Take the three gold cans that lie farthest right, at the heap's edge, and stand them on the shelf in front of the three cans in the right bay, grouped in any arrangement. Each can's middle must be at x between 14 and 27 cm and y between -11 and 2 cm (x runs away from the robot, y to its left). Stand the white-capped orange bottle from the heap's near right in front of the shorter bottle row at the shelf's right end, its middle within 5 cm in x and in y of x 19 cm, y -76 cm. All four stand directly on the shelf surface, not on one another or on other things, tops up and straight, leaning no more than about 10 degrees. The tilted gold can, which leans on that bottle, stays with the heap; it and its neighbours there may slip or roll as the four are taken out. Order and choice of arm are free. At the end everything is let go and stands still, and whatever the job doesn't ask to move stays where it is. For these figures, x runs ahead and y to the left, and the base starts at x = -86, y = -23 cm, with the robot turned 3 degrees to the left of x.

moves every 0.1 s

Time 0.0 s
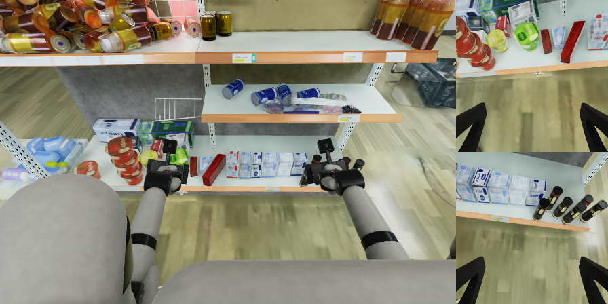C545 R584661386511566574598481502089e574606269 L447659387489566575598520497089e456606269

R489480499501499502500 L493485496501499498500
R481461498501499504500 L485471490502498497500
R474450499503498504500 L479463488503497497500
R476452498503499504500 L480467486502498497500
R477456495501499504500 L483471484501498496500
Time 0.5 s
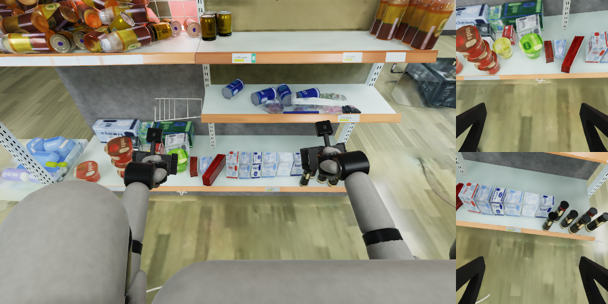C545 R575642386506564577599486504089e574606267 L441643384490562577599514501089e452607264

R476457495501499504500 L482470485502498496500
R474453498502498505500e484502505 L483468487502498497500
R474452499502498505500e482501509 L483468486502498497500
R473451499502498505500 L483467487502498496500
R473451499503498505500 L483468487502498496500
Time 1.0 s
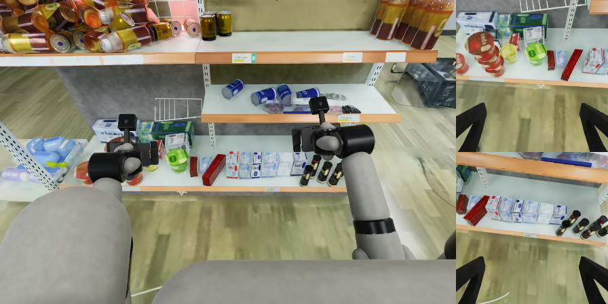C545 R560617383497563577600494508089e567607270 L430623378491559580600506506089e449607259

R475449500503499505500 L484468487502498496500
R476451500502499505500 L483467487502498496500
R477455500502498504500 L483467488502497496500
R480458500502498502500 L484466489502497496500
R482465498501497501500 L485463490503498496500
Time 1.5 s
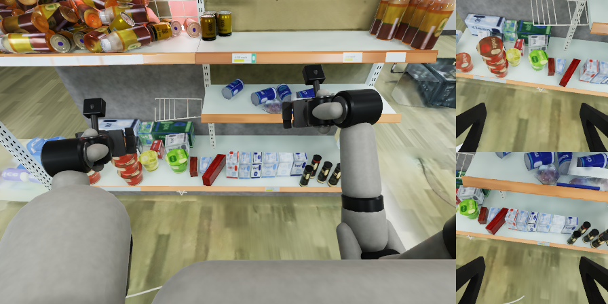C545 R549595383491561579599500512089e561603279 L421606371492557582599498511089e447605260

R484468498501497501500 L485462491503498496500
R485470498501497500500 L484464490503498496500
R485470499501497500500 L485463491503498496500
R489471500500498499500 L484464490503498496500
R490472498499498499500 L485461490503498495500
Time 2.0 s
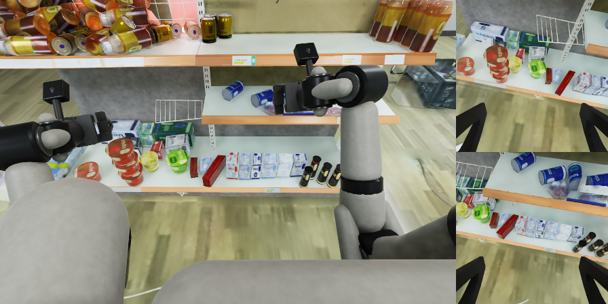C546 R537585378485559579598500518089e558600281 L409593361493553584598490515089e442604258

R486469497499497500500 L483458489503497496500e492465496
R486468497499498500500 L484459490502498495500e491464496
R486467497499498500500 L479460488501496497500
R486466497498498500500 L479461488501496496500
R487467498500497500500 L483459490502498495500
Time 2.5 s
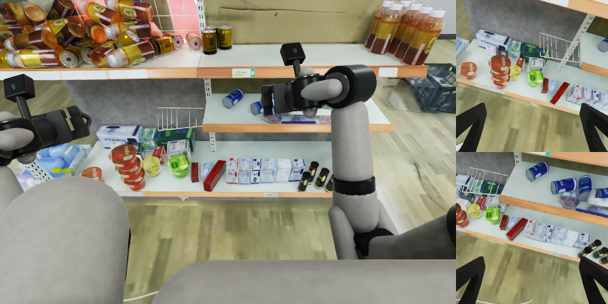C545 R532582379479558578597500526089e560597284 L404584357491549587596482520089e444600258

R493477499498499499500 L489475494501499497500
R493477499498499499500 L489475494501499498500
R489473498498499499500 L485469491501498496500e492466492
R485468497499498500500 L479460488502496496500e489463495
R486468497499498500500 L478458488502496497500
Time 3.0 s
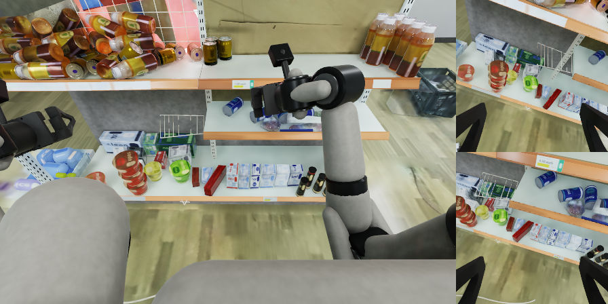C546 R524583374476558578596500529089e556599281 L396583351494546589594474520089e439601255

R487469498498498499500 L480459489502497496500
R493480499 L487473493501498498500
R500490500 L496488498
R502496501e501498501 Le497496499
R502502500e501504501 L499502500e496502502
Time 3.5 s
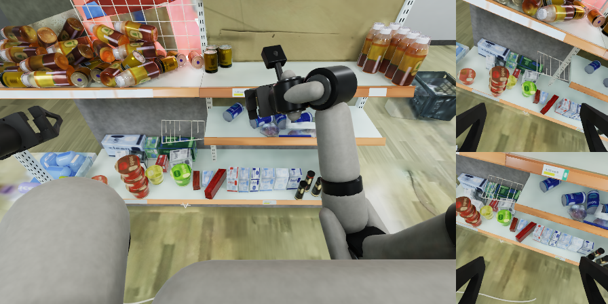C545 R519581380475559576595500531089e553596287 L390578355493544590593471521089e436597260

R502504500e501506501 L498503500e496503502
R502503500e501506501 L498502499e497504503
R501501501e501506502 Le497504503
R501500501e501505502 Le497503504
Re501505502 Le497503505
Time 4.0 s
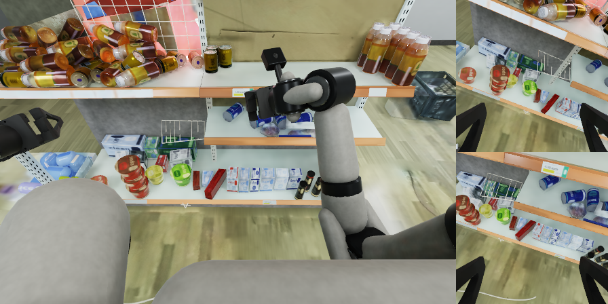C545 R519582380476560576595500531089e553596287 L390579355493544589593471522089e436597260

Re502505502 Le497503505
Re502505502 Le497503505
B505500499
B510501497
B515501496
B518501495
B519502494
B519502494
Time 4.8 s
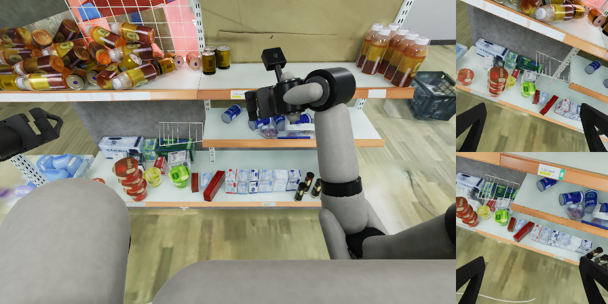C545 R524585376475560576595500531089e558599284 L395582351493544589593471522089e442600256

B519503494
B519503494
B519503494
B519502494
B519502494
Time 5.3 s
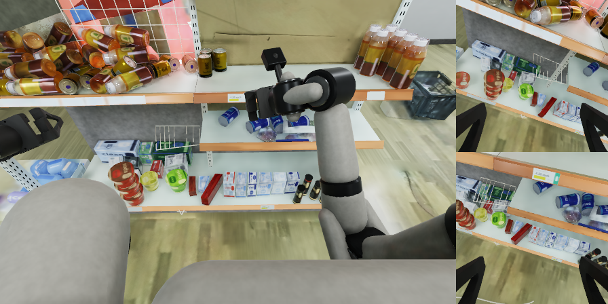C545 R524583378476560576595500530089e557596285 L394580353493544589593471522089e441597258

B519502494
B519502493
B519503493
B519503494
B519503494
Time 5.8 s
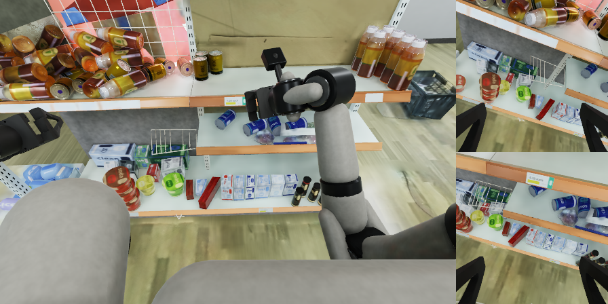C546 R522583378476560576595500530089e555597285 L393580353493544589593471522089e439598258

B519503494
B519502494
B519502494
B519502494
B519502494
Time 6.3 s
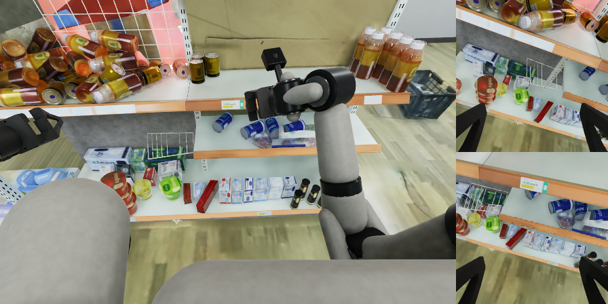C544 R521583379475560576595500531089e555596286 L392580353492544589593471522089e439597258

B519503494
B519503494
B519503494
B519503494
B519502494
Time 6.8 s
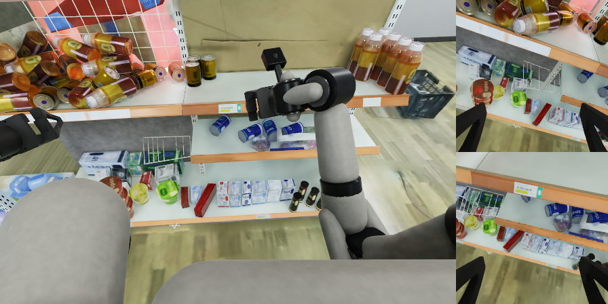C545 R520584377475560576595500532089e554597284 L391581350492544589593471523089e438598256

B519502494
B519502494
B519502494
B519502494
B519502494
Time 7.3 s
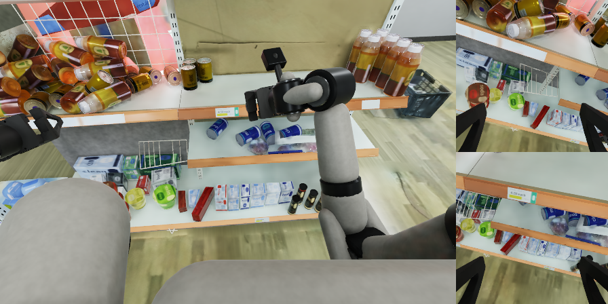C546 R522583375476560576595500530089e555597282 L393580351493544589593471521089e439598256

B519502494
B519502493
B519502493
B519502494
B519502494
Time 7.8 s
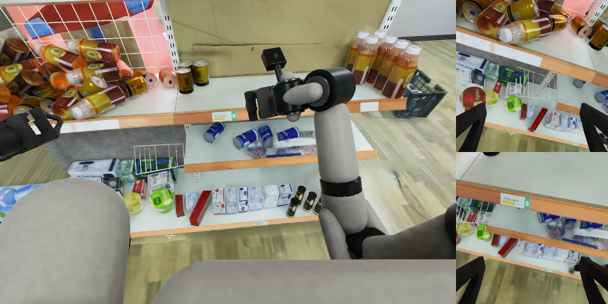C546 R522586377476560576595500531089e555599284 L393583353493544589593471522089e439600258

B519502494
B519502494
B519502494
B519502494
B519502494
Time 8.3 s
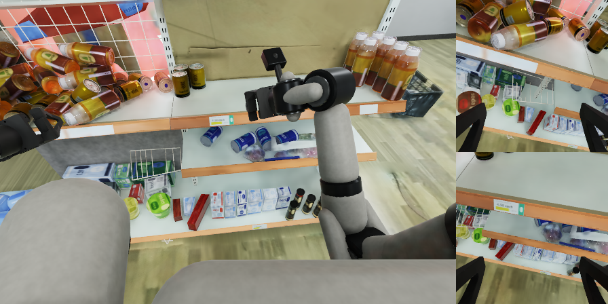C545 R520583377475560576595500531089e554597284 L391580351492544589593471522089e438598256

B519502494
B519501494
B519501494
B519501494
B519501494
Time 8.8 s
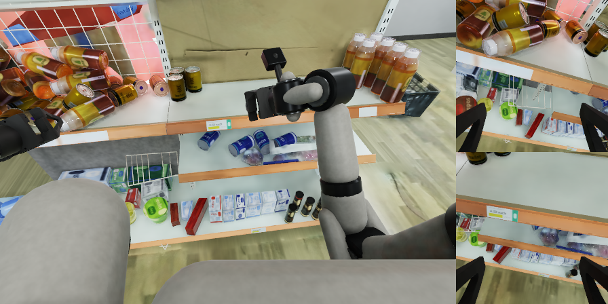C545 R521584377476560576595500531089e554597284 L391581353493544589593471522089e438598258

B519501494
B519501494
B519501494
B519501494
B519501494
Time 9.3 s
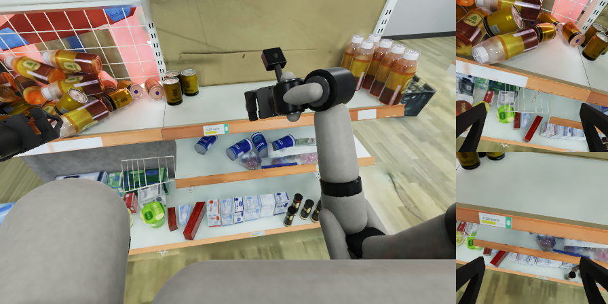C546 R520583377477560576596500529089e552597284 L390580354494544589593471521089e436598258

B519501493
B519500494
B519500494
B519500494
B519501494
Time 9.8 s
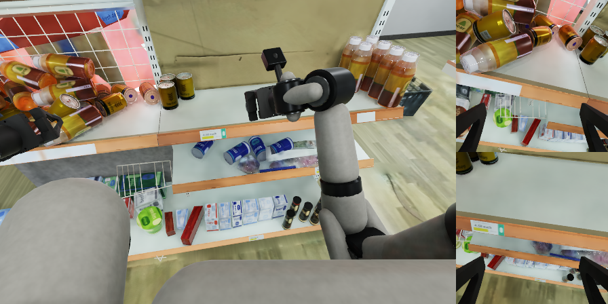C546 R522587379476560576595500530089e555601286 L392584355493544589593471522089e438602260

B519501494
B519501494
B519501493
B519501494
B519501494
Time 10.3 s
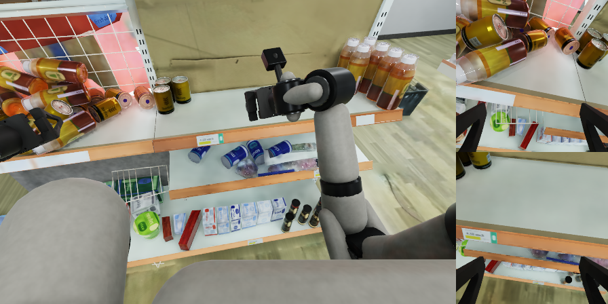C546 R522584376475560576595500531089e556598284 L393581350492544589593471523089e440599256

B520501494
B520501494
B520501494
B519501493
B519501493
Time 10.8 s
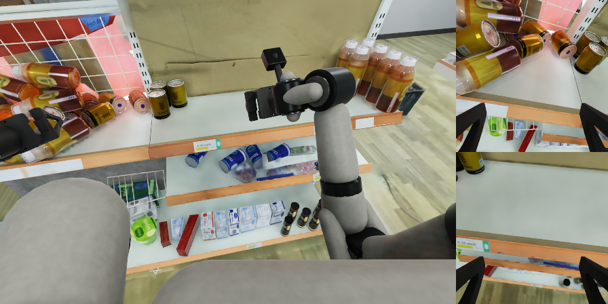C546 R522585375476560576595500531089e555598283 L392582350493544589593471522089e439599255

B519501494
B519500494
B519500494
B519500494
B519501494
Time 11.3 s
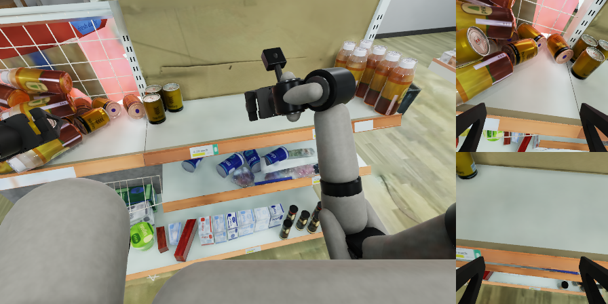C545 R519584377476560576595500530089e552598283 L390581353494544589593471521089e435598257

B519501494
B519501494
B520501494
B520501494
B520501494
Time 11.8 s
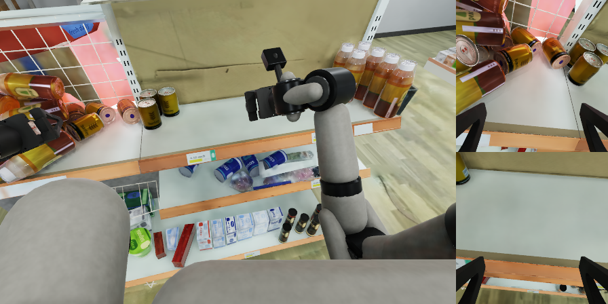C546 R522583378475560576595500531089e556597286 L393580353492544589593471522089e440598258

B519501494
B519501494
B519501494
B519501494
B519501494
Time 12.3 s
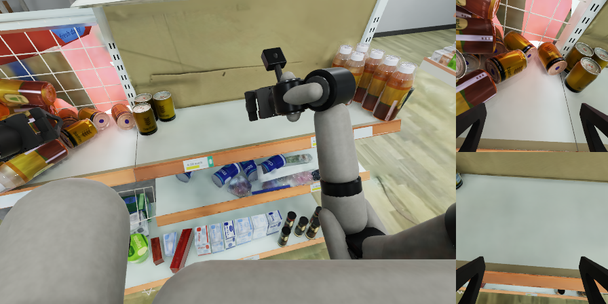C546 R522584378476560576595500531089e556597285 L393581353493544589593471522089e439598258

B519501494
B519501494
B519501493
B519501493
B520501494
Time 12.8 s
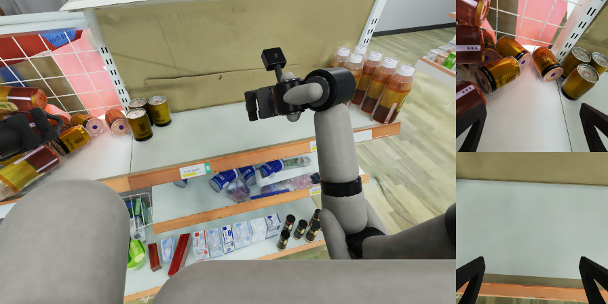C545 R523586379476560576595500530089e555599286 L393583355494544589593471521089e439600260

B520501494
B520501494
B519501494
B519501494
B519500494
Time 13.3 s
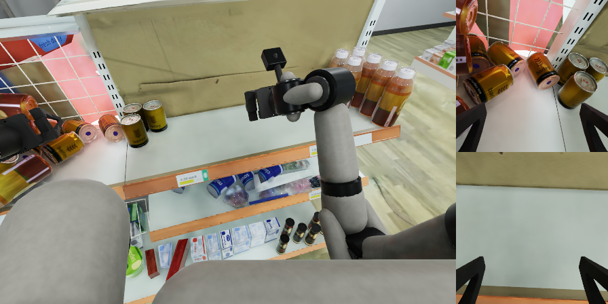C546 R523582377476560576595500530089e556596284 L394579352493544589593471522089e440597257

B519500494
B519501494
B519501494
B519501494
B520501494
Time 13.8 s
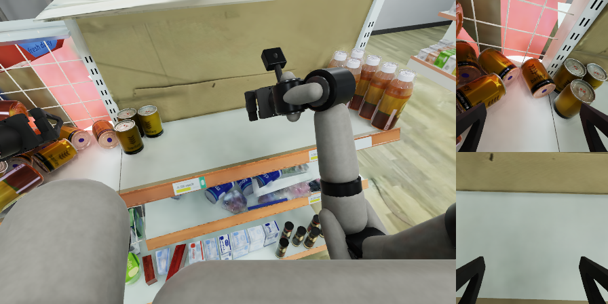C546 R521586376475560576595500531089e555600283 L392583351493544589593471522089e439601256

B515500495
B510500497
hold
hold
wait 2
R488499498501495501500 L502511510496499497500
